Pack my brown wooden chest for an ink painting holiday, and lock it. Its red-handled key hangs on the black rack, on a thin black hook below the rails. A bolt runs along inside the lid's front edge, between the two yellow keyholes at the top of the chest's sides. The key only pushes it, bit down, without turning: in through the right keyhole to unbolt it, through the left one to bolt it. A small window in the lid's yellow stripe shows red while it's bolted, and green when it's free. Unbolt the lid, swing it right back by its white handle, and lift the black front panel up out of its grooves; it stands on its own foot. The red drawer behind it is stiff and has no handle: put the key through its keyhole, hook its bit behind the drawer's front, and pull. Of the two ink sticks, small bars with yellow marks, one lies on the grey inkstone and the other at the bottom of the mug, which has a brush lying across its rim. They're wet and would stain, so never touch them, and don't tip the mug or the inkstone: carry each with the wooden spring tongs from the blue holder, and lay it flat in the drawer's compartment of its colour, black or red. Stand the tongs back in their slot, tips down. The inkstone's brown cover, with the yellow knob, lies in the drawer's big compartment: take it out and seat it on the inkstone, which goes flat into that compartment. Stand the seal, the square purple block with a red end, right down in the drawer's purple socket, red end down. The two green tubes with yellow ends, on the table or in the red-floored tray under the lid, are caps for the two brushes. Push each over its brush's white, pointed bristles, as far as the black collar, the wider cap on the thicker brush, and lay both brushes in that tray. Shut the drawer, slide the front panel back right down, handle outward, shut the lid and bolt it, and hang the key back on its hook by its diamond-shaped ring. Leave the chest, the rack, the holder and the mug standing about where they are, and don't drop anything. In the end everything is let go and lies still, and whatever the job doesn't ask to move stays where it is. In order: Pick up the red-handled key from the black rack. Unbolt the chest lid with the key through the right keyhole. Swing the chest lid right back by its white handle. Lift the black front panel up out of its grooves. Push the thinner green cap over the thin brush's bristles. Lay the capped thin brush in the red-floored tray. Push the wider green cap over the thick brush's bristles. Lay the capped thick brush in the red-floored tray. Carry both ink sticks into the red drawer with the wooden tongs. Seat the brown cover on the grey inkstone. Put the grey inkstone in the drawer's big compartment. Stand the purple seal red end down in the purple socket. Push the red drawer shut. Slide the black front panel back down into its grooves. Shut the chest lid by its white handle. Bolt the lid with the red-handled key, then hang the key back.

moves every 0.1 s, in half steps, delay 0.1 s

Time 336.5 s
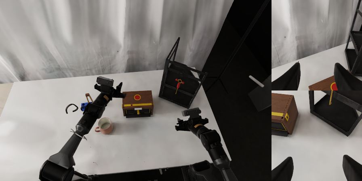C555 R560707346487569571598498521071 L471676385535531588593501463050

L425514445486486507500
L445512458490490505500
L447514454490490503505
L443518448488490505505
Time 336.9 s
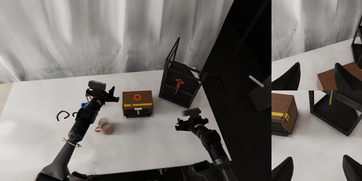C555 R560707346487569571598498521071 L461676379528536589595502469052

L434520438486488505500
L451518451488490505500
L453522449488490503500
L450526443488490503500
